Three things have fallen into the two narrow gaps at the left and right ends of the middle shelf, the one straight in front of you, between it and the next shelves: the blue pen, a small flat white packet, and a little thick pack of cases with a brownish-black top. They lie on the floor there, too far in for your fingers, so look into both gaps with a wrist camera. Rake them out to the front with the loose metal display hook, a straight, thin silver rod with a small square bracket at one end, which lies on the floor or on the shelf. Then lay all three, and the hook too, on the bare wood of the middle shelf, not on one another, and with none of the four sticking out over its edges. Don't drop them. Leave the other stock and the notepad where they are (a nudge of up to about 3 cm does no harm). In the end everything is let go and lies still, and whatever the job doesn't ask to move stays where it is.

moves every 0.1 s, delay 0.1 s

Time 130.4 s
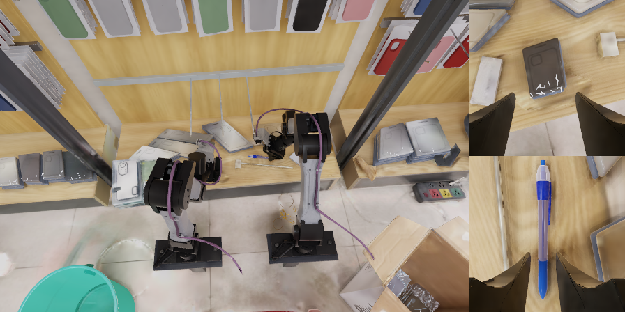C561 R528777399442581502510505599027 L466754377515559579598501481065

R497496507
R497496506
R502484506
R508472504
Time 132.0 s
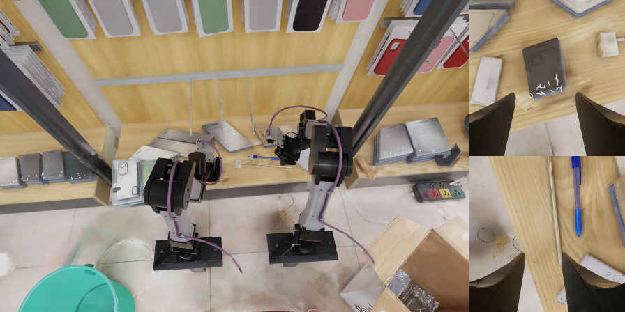C561 R538753383443582510522504598040 L466754377515559579598501481065

R505487489502503500500
R505486489502503500500
R503487492502503500500
R502489493
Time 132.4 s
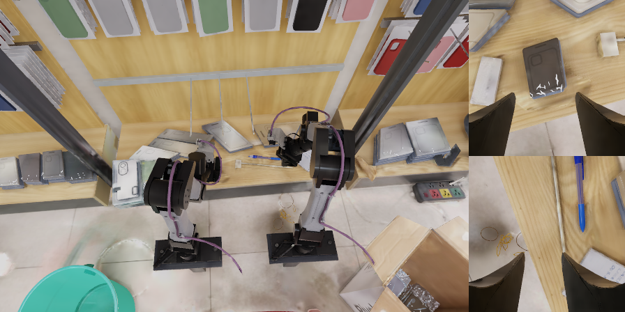C561 R539751381443582511524503597040 L466754377515559579598501481065

R502491495
R502492495
R502491496
R502492496
R502492496
R502492496
R502491496
R501492496
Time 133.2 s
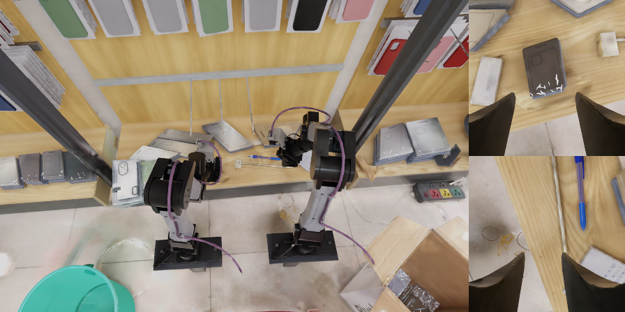C561 R539751381443582511525504597040 L466754377515559579598501481065

R501492498
R501494497
R501495497
R501495497
R501495497
R501495497
R501494497
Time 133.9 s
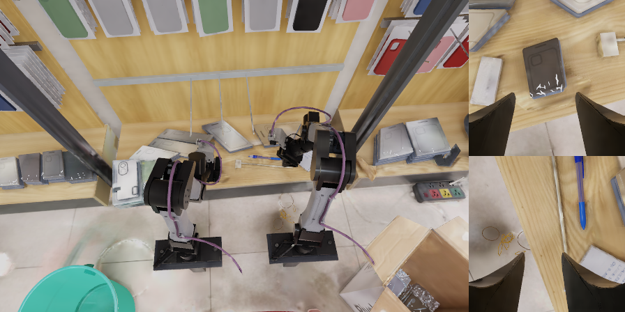C561 R540750380443582512525503597040 L466754377515559579598501481065

R500495499
R500497499
hold
hold
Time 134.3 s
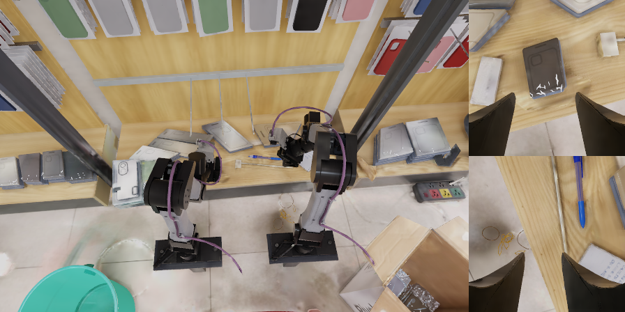C561 R540749380444582513526502597040 L466754377515559579598501481065

hold
hold
hold
hold
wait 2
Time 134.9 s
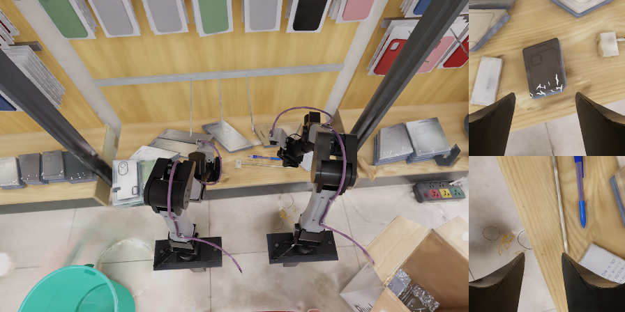C561 R540749380444581513526502597040 L466754377515559579598501481065

hold
hold
hold
hold
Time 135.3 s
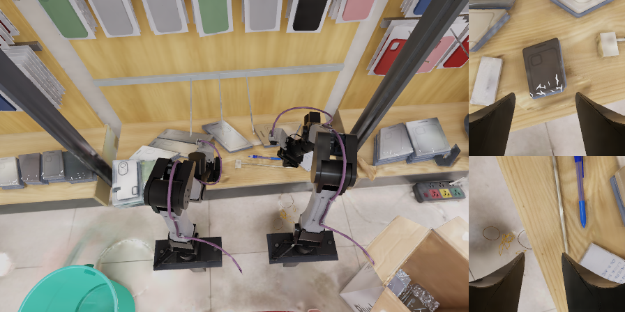C561 R540749380444581513526502597040 L466754377515559579598501481065

hold
hold
hold
hold
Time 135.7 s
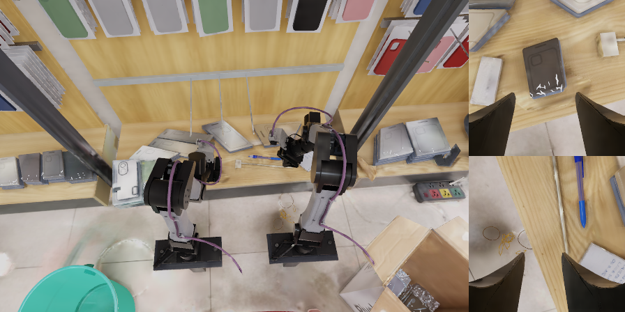C561 R540749380444581513526502597040 L466754377515559579598501481065

hold
hold
hold
hold
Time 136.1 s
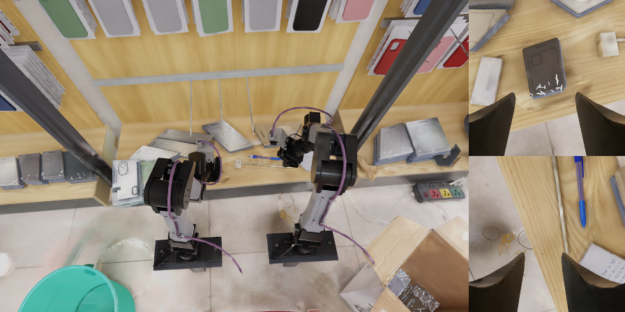C561 R540749380444581513526502597040 L466754377515559579598501481065

done
